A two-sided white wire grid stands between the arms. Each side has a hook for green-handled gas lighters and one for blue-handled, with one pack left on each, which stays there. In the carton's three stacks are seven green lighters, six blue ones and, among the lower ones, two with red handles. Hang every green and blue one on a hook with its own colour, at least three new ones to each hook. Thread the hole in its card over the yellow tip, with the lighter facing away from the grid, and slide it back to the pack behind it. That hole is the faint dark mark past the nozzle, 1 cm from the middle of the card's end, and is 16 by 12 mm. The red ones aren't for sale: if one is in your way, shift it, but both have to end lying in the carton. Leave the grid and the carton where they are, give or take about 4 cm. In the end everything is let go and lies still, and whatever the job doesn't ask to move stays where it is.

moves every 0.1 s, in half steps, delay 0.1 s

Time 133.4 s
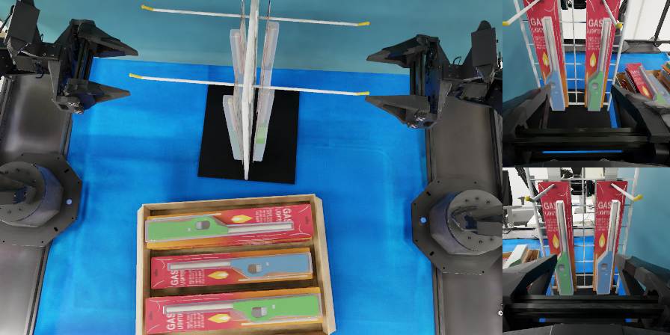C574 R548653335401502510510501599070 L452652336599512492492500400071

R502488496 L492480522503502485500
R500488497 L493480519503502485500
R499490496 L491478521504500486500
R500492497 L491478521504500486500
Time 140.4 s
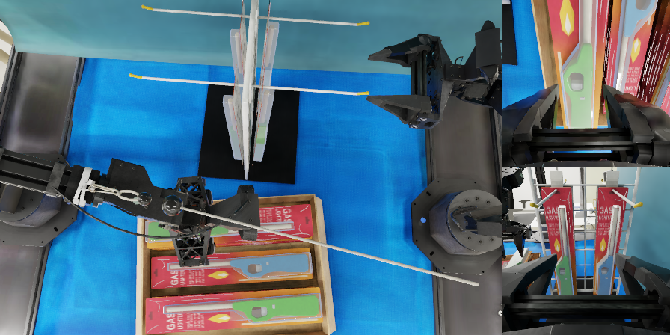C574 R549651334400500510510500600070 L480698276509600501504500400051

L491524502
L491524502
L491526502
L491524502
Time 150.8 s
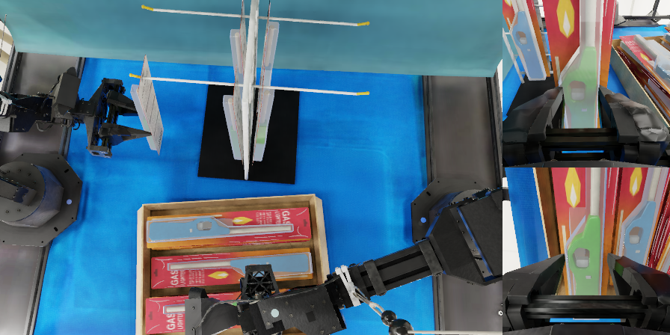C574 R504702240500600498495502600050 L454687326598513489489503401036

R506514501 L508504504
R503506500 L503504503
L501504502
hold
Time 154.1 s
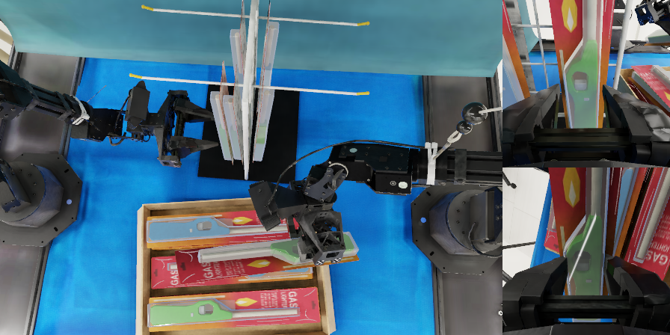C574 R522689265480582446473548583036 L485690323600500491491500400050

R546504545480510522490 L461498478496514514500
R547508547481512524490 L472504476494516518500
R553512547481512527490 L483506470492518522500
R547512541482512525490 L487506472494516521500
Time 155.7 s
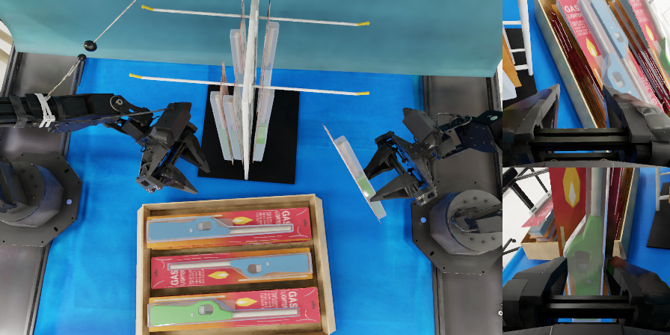C574 R555695295414529458470537588036 L479694295563561452463469412050

R515496527499536530490 L512478461514508530500
R507488533505534527490 L515474464516506528500
R504484539508534525490 L517474467516504528500
R498480544512532524490 L516474469517500530500
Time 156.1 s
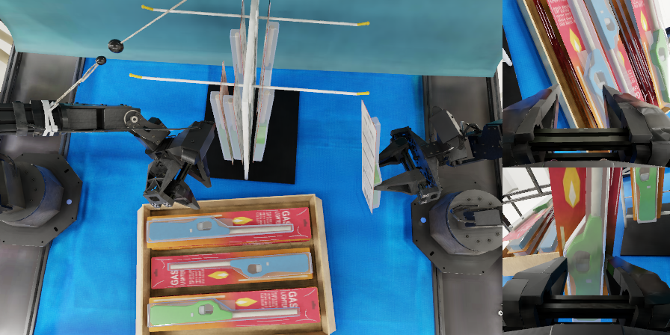C574 R557694302405518476481527595036 L480693288548574454467467412050

R493478548514530523490 L514474470519498531500
R490474547517526520490 L512478474521496532500
R489474549515524518490 L514480476523494530500
R485474544516518516490 L510484478526492528500
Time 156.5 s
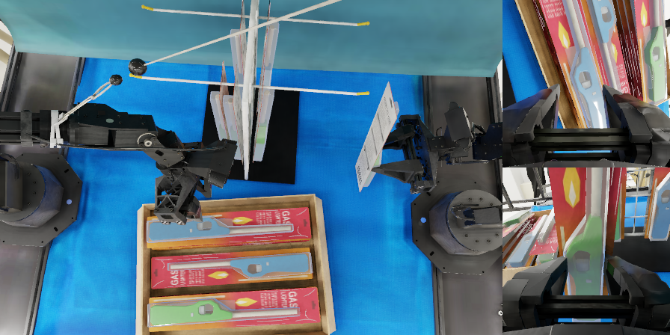C574 R556690311401509494495512599036 L481690282531588463477469408050

R479474541517514511490 L509484479526490528500
R470490530511508501490 L506486482527488527500
R464504522506502492490 L504490486528486524500
R475506511502500493490 L505492493520492512500
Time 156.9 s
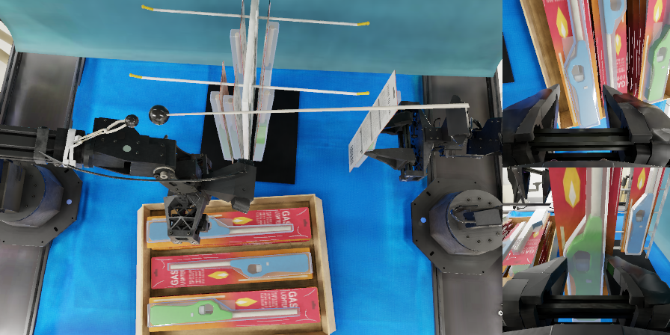C574 R553687318400506502502501600036 L481690278514597478490480403050

R487504503 L504496492519492510500
R496500501 L502500493522486513500
L502508493520488512500
L505510493514496504500
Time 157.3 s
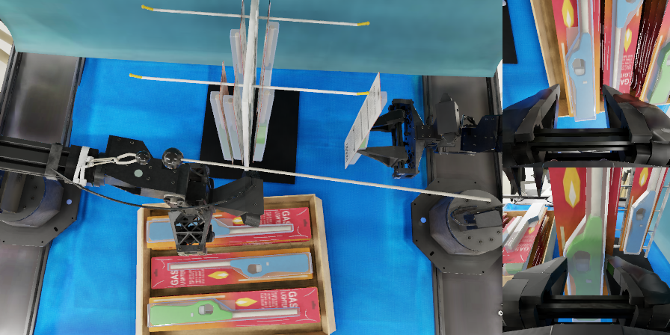C574 R550688319400509502502499600036 L480692277503600491499491400050

L507510499508496501500
L508508501507496499500
L510508499507496499500
L509506498506496498500
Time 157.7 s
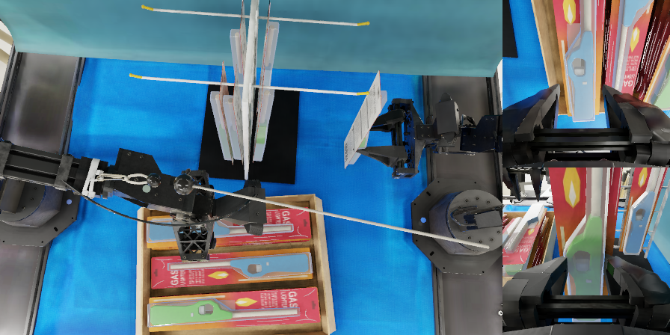C574 R550688319400509503503500600036 L479695277499600497502497400050

L509506498504496499500
L509502498
L508496501
L510494499
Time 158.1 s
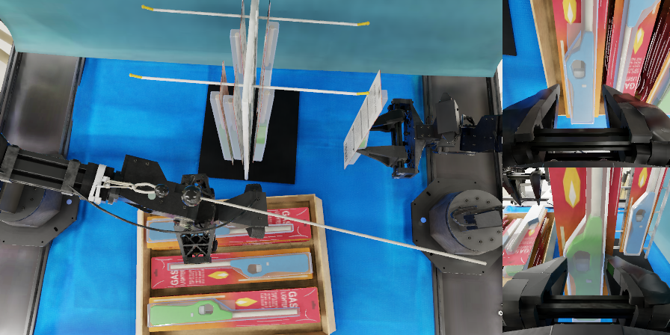C574 R550688319400508502502500600036 L479697276497600499504499400050

L510492499501500494500
L510492502501500494500
L510492499501500494500
L508492501
L504494499
L503494500
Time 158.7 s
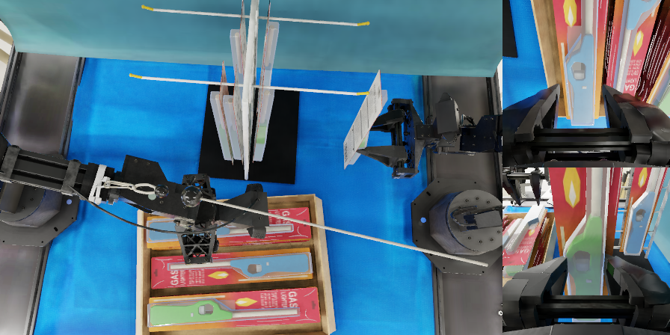C574 R550688319400508502502500600036 L480697276498600499504500400050

L503494500
L503494500
hold
hold
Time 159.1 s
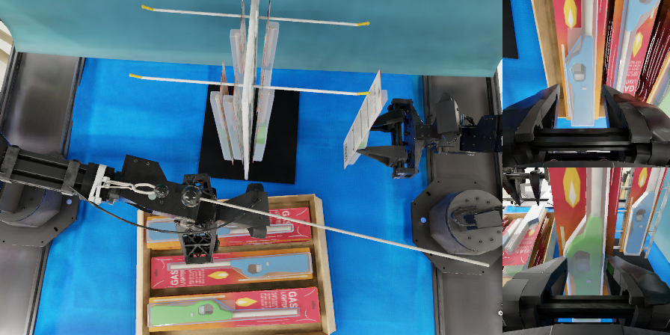C574 R550688319400508502502500600036 L480697276499600500504500400050

hold
R498504501499500498490 L497520500502500499500
R496504501499500496490 L495540497502500496500
R494506502 L492556499
R494504502502498496490 L489556499
R494502505 L488552502
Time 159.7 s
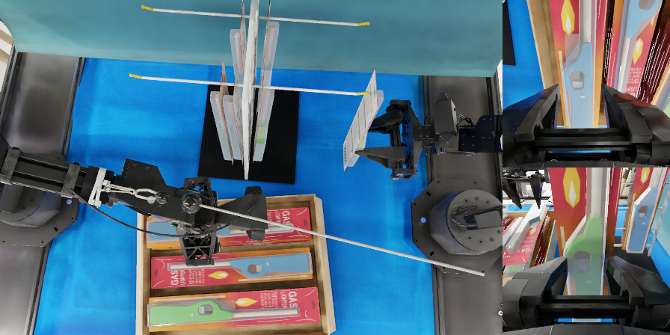C574 R549689319401510502502502600036 L481701276503600500504500400050

R492504506502500496490 L488546502502500506500
R489504509503500495490 L488542502501500507500
R488506510502500493490 L488532502501500507500
R486506512505500493490 L487526503501500507500
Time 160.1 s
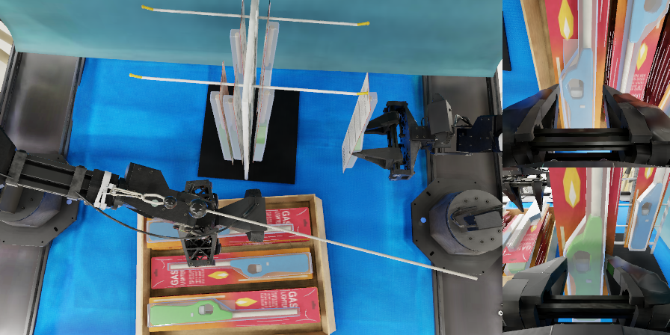C574 R548690318401513501501503600036 L481705276504600500504500400050

R492504512 L487522503501500507500
R489500512 L488522502501500507500
R485498513 L487520503501500507500
R482498510 L487520503501500507500
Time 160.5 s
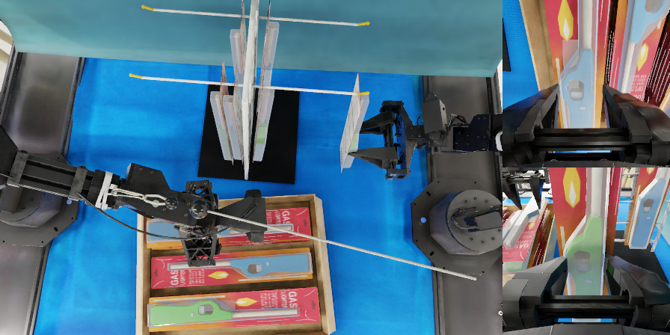C574 R547691319401515500501502600036 L481706276503600500504500400050

R485498510 L490514503
R491498511 L494510502
R493496511 L497504500
R498496510
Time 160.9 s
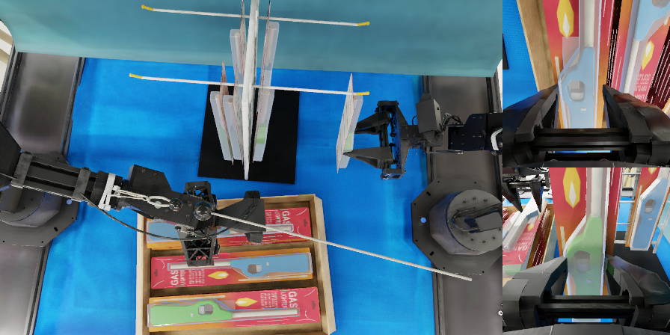C574 R545691319401515500501503600036 L480708276501600501504501400050

R498496510
R498496510
R498496510
R498498507
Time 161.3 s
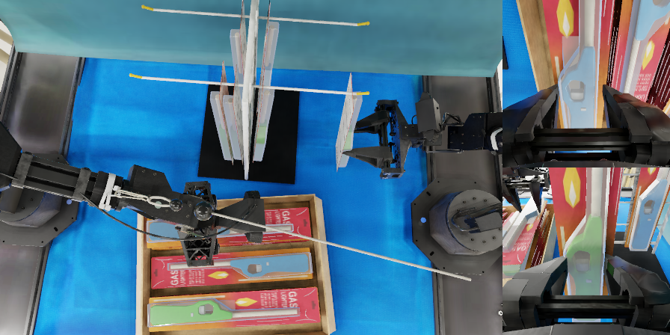C574 R544691320401515501501502600036 L480708276501600501504501400050

R498498504
hold
hold
hold
R470500502 L500498500500500500460
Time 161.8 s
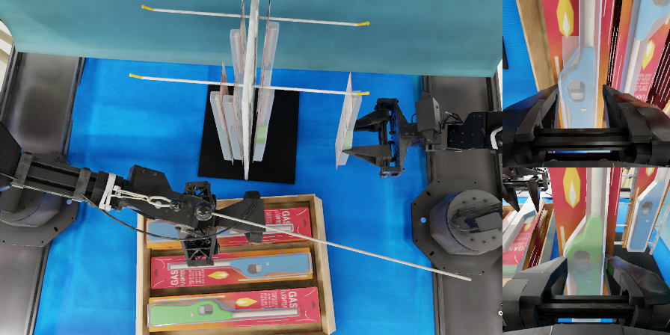C574 R544691320401515501501501600036 L480708276500600501504501400050

R440500503501500504490 L500500500500500500460
R432500500 L500500500500500500464
R429502502498502507490 L502498499500500500465
R423502507499506508490 L501498502500500500465
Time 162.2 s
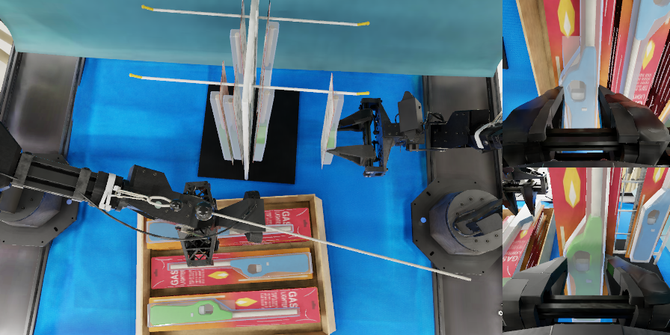C574 R535691320401513501501500600036 L480708276500600501504501400036

R431504505499506508490
R429502505498504510490 L502474499
R425502508499506511490 L500448500
R438500507501506510490 L504440499
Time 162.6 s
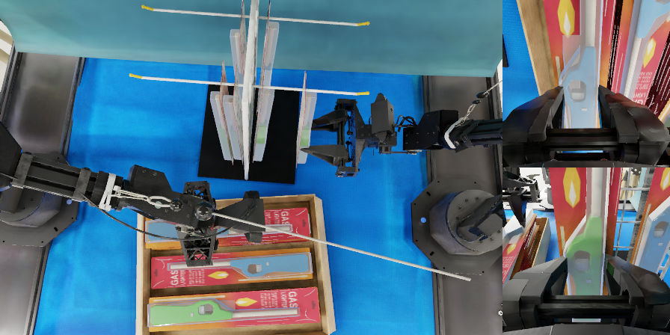C574 R522692322400508504504500600036 L479708276498600501504501400036

R436500501499504511490 L499438508489508491490
R429498505499506511490 L490440516478518487490
R450500503499504508490 L491456518483512489490
R473500502 L480478529481512490490
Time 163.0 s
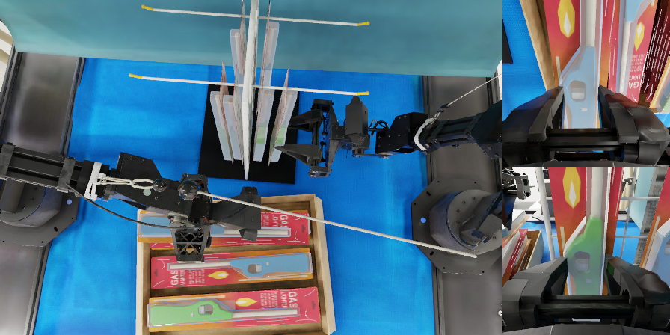C574 R510692322400502507507500600036 L477700277500600495496495400036

R484500503 L469494531476520486490
R490500501 L455502546472524482490
R496502498 L451506554469522479490
L467502538480510485490
